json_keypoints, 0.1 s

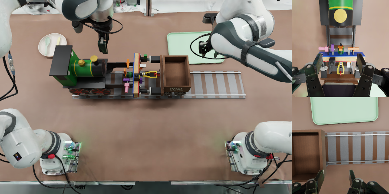R 379 -275 340, 2 -3 -100, 0 -100 3, 50. L 388 200 412, -1 12 -99, 100 0 -1, 66. Camera -92 21 1039, 35 1 -94, 0 -100 -1
{"right": {"points": [376.4, -271.0, 460.1, 379.2, -239.5, 339.1, 379.4, -309.9, 341.3]}, "left": {"points": [389.6, 185.2, 531.0, 430.9, 199.5, 411.3, 345.3, 199.8, 412.4]}}

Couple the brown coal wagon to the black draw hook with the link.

{"right": {"points": [378.0, -269.3, 458.1, 380.3, -237.2, 337.2, 380.7, -307.5, 339.0]}, "left": {"points": [389.3, 185.4, 531.0, 430.8, 199.7, 411.3, 344.8, 200.1, 412.4]}}
